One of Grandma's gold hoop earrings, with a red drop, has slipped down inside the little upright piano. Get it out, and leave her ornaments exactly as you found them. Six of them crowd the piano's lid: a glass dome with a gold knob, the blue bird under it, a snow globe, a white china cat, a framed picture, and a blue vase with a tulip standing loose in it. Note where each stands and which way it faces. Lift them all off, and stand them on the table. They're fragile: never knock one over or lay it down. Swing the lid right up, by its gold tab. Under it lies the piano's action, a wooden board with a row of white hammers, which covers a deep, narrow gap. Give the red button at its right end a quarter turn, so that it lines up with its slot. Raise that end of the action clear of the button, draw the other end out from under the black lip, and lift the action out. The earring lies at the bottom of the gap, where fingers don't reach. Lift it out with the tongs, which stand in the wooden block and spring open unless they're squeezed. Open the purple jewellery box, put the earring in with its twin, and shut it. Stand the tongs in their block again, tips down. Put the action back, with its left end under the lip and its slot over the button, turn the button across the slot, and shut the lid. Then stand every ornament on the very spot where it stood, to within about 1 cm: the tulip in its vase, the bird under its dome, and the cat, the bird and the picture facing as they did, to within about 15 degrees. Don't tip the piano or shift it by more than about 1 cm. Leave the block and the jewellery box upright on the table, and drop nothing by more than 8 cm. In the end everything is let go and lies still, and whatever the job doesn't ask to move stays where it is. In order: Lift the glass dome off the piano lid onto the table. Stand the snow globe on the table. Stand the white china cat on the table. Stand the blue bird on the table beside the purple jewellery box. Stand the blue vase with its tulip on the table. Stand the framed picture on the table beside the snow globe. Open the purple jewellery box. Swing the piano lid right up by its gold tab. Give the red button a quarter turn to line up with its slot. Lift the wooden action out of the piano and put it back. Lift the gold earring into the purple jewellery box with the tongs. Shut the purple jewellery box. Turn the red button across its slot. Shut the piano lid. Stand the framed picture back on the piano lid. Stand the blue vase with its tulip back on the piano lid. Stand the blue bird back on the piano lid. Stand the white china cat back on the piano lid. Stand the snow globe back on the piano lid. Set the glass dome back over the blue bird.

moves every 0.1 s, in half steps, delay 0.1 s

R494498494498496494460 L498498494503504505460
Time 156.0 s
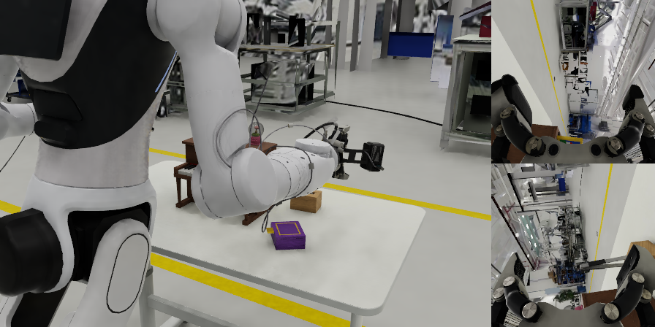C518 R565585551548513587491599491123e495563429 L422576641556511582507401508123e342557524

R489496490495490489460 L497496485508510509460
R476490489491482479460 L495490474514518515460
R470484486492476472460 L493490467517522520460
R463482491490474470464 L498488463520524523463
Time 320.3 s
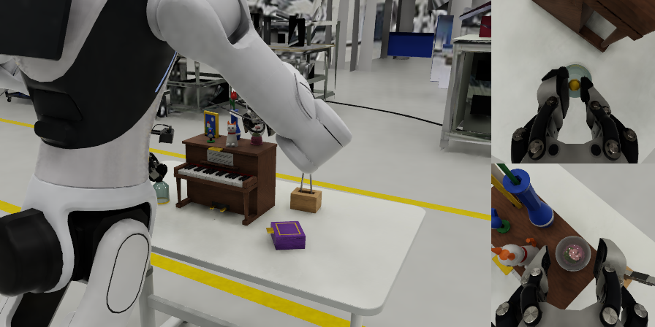C518 R506579584481565574597500525060e530552460 L436621592557582505508500400014e335529567

L500486500
L500470500
R501498497 L499446506
R500496496 L497428509
R501494494 L497426509
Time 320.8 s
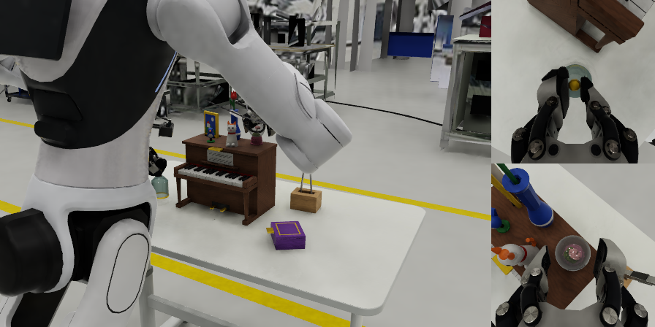C518 R506579583481565574597500525060e530552459 L435614591557582503508499400014e333526567

R503492491 L494426509
R504490488 L493426507
R505488485 L494422509
R503490491 L497446509
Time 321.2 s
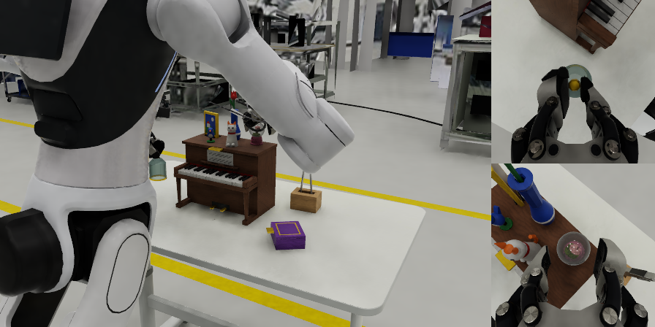C518 R507578582481565574597500525060e531551458 L434600591557582503508499400014e329518568

R504488488 L501446509
R505484482500498500500 L500436504
R508482478 L505420508
R507488486 L503446508
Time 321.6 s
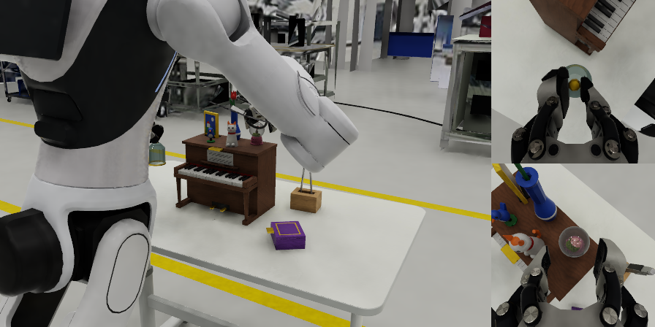C518 R507576579480565574597501525060e532550456 L434590591557582503508499400014e327513568

R504486483500498500500 L512448507
R504480476500496500500 L520440501
R508476471502494499500 L529424505
R506484480 L521448503
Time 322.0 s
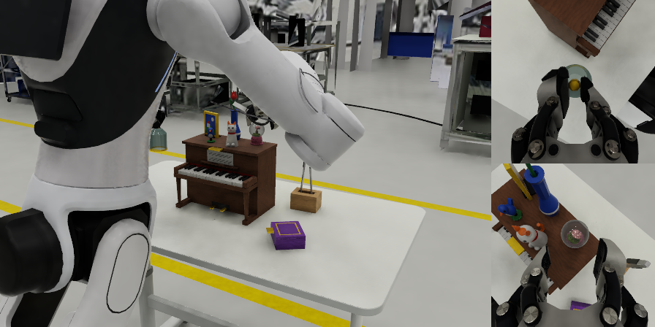C518 R508572575478564573596501527060e534548452 L437577591556583504508499400014e327510569

R505484478499496498500e502496482 L533456503
R502478470500492500500e504492476 L544452498e532538520
R505472468502492499500 L557438496e542542525
R508482478 L538458497
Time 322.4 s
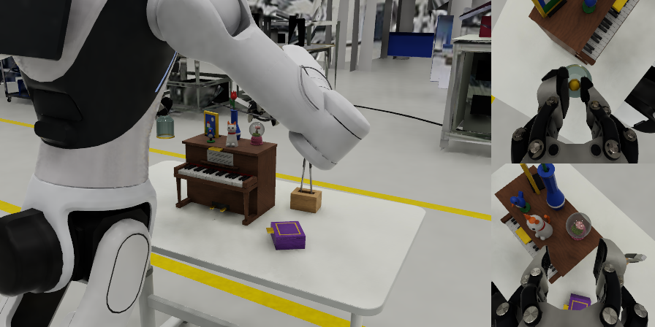C518 R509568570475564572595501532060e535546448 L443568591556583504508500400014e331514572

R504482476500496500500 L544466498
R499480469500492500500 L554464496
R503476465501492497500 L569458493
R504482476 L547470498
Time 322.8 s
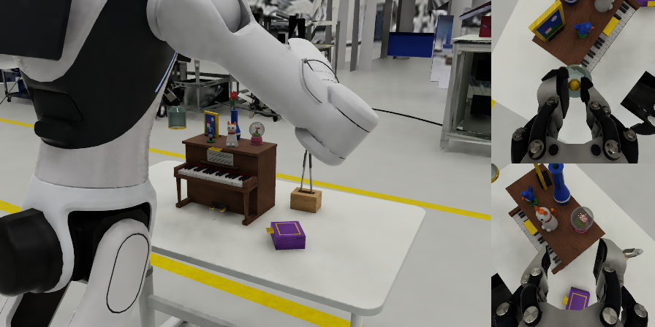C518 R509564564472564571593501536060e537542443 L453561589556583504508500400014e340520576

R504482476499496498500 L548478497
R500480471500494500500 L556480497
R505478471 L562478493
R504484476501496497500 L551482498
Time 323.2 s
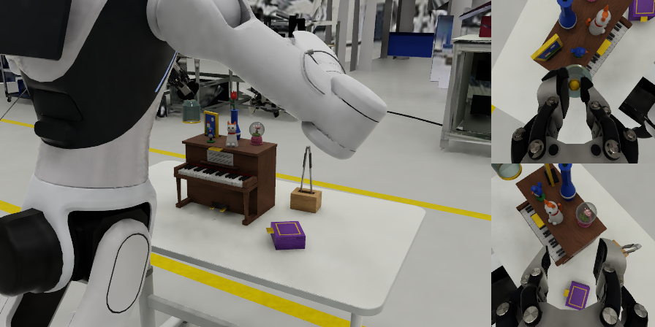C518 R509561560470564570592501539060e538538439 L462557588556583504508500400014e350524581

R501486480 L541490497e537486521
R501486483 L533496500e528480518
R502488484 L527496501
R501492487 L522496500
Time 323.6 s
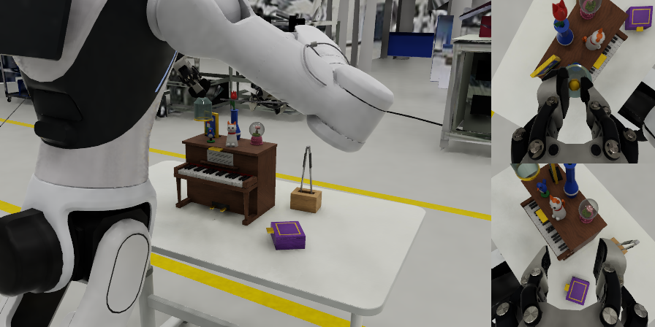C518 R509558555469564570591500540060e540534434 L471555587557582504508500400014e359523584

R501494490 L517498501
R501492490500498500500 L516500502e513484508
R500494493 L514498503e509480511
R501494490e497500492 L509502503
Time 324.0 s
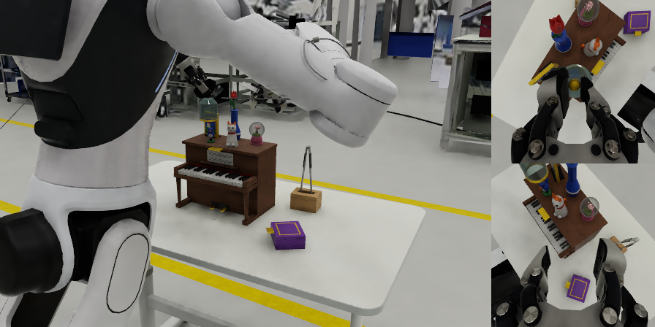C518 R510556553468565570591500541060e540531432 L475555587557582504507500400014e362522586

R500492488 L508508505
R499492491 L507506503
R500496496 L502502503
Le498490504
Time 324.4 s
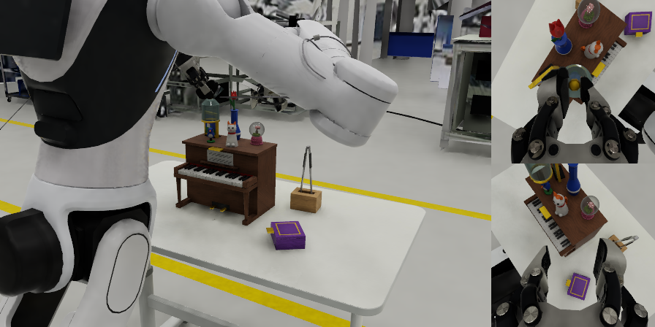C518 R510555552468565570591500541060e540531431 L476556587557582504507500400014e363521586

hold
L499498506
L499498506
L500498504
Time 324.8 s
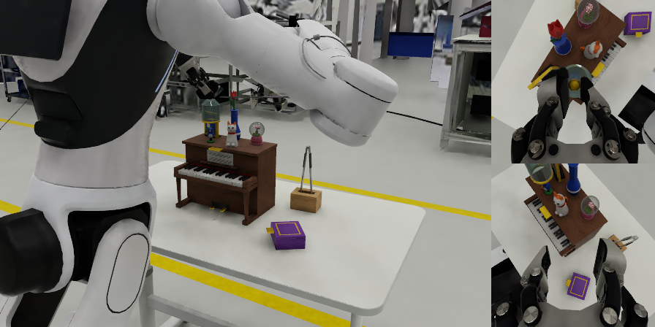C518 R510555551468565570591500541060e540531431 L476556587557582504507500400014e363520587

hold
hold
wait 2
L500508500
L497516499503500501490
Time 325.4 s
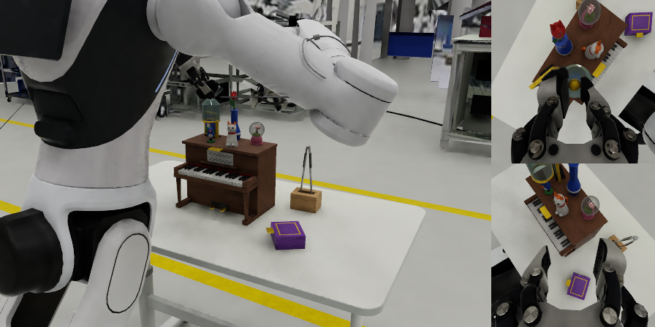C518 R510555551468564570591500541060e540531430 L476556587557582505508500400014e363520587

L497532499
L498542497
L498548497
L496548498
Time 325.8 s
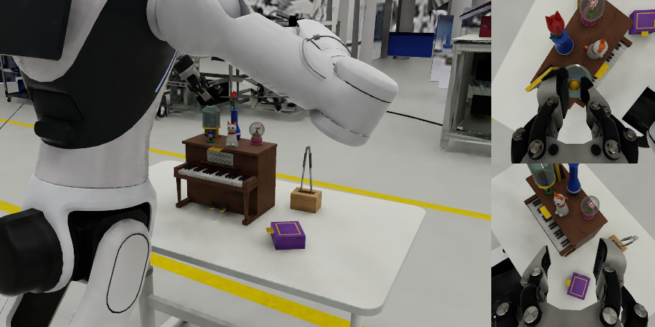C518 R510555551468564570591500541060e540531430 L476562587557582506508502400014e362522586

L498542497
L498538497
L499526498
L501518497
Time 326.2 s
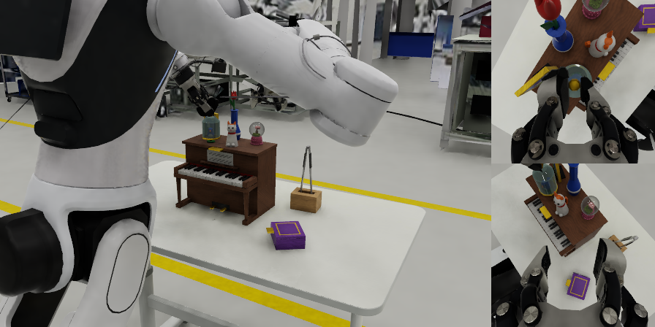C518 R510555551468564570591500541060e540531430 L476569587557582506508502400014e361524585

L501508497
L501506494
L502504496500502500519
L501502497500502500519
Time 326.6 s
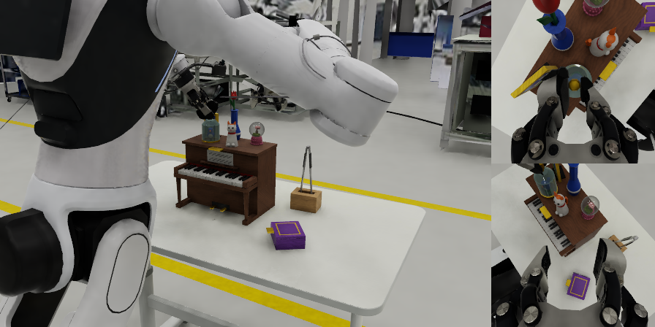C518 R510555551468564570591500541060e540531430 L476571587557582506508502400015e361525584

L501502497500500500515
hold
L501502497
L501500497
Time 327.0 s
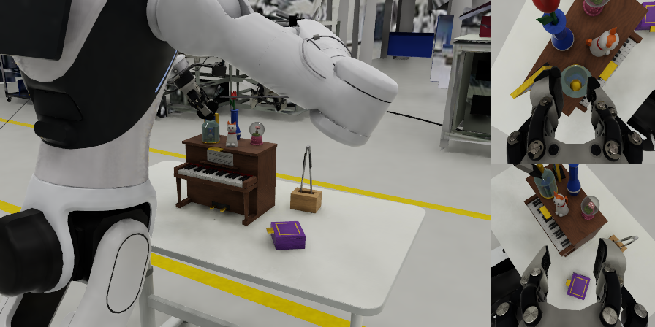C518 R510555551468564570591500541060e540531430 L476571587557582506508502400031e361524584

hold
L493490497
L486480497
L473464503
L465454508501500497500
L450458518502500489500
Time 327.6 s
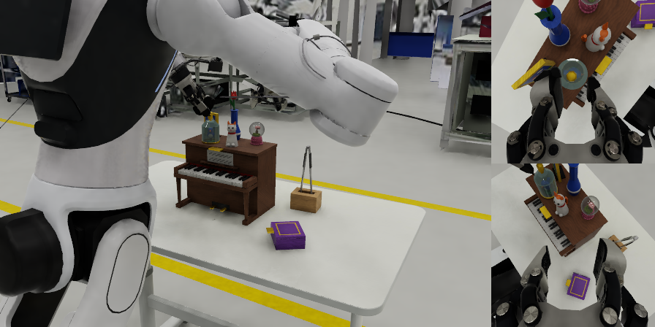C518 R510555551468564570591500541060e540531430 L472567586557582505507501400031e357523584

L436468527502498482500
L443484525500496486500
L447486513500498488500
L450484504501500487500
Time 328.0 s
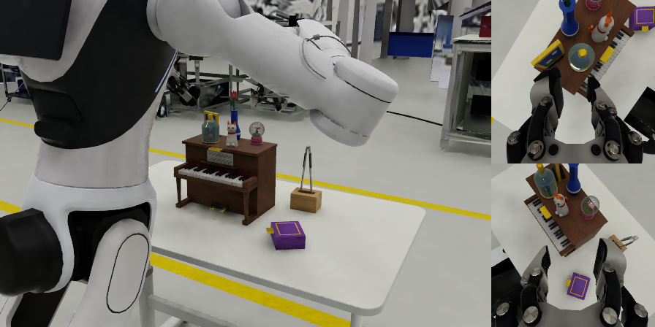C518 R510555551468564570591500541060e540531430 L462560589566575505507501400031e342517579

L448486505501498487500
L457490504499498491500
L464492504500498493500
L476494504
